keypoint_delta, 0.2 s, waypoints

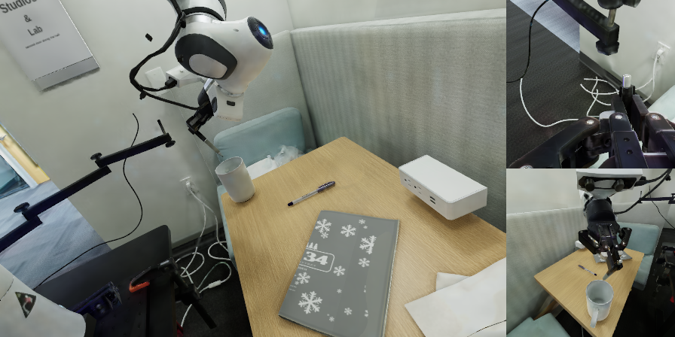R -261 206 701, -77 47 43, 49 0 87, 11. Camera 472, -19 48 86, 93 37 0

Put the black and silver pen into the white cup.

R523552501495475514484475495
